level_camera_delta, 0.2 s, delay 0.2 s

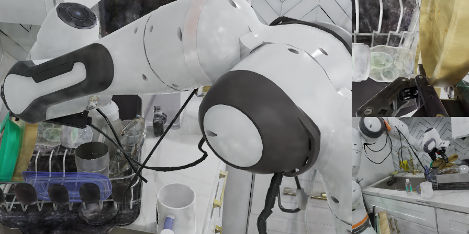R -331 509 828, -49 80 36, -87 -40 -30, 25. Camera 689, 0 53 85, 100 0 0

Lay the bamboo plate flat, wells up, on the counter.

R569395490491509502476
